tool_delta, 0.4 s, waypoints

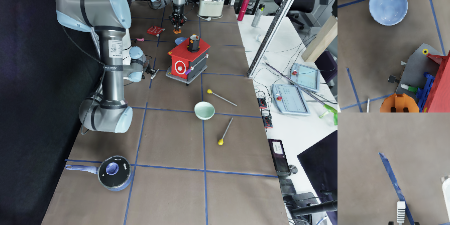R -131 942 1011, 18 89 41, -91 -1 42, 30. L 68 711 1211, -1 100 -5, 93 -1 -36, 12. Camera 1024, 1 82 57, 100 -1 0

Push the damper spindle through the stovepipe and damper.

R500500500500500500499 L430636428513501514488
